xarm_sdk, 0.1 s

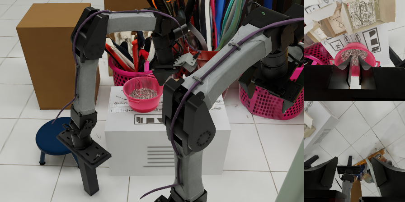R 274 -261 307, 49 0 -87, 2 -100 1, 87. L 339 153 133, 12 -24 -96, -92 -39 -2, 14. Camera -389 -486 806, 57 54 -62, 69 -72 0
right.set_servo_cartesian([274.0, -261.4, 306.8, 179.3, -29.4, 1.3])
right.set_gripper_position(850)
left.set_servo_cartesian([338.6, 152.7, 133.3, -178.7, -15.4, -67.1])
left.set_gripper_position(137)

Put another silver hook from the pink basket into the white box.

right.set_servo_cartesian([274.0, -261.4, 306.9, 179.3, -29.4, 1.3])
left.set_servo_cartesian([313.0, 191.8, 142.9, -178.7, -15.4, -72.4])
left.set_gripper_position(131)
